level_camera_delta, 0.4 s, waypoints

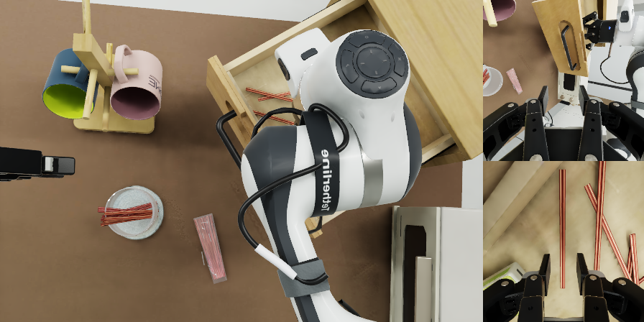R 164 774 140, -1 100 1, 27 -1 96, 30. L -173 626 50, 87 50 0, 50 -87 0, 44. Camera 1010, 9 99 10, 100 -9 0

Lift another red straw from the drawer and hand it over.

R500512500500500500501 L500500500500500501501
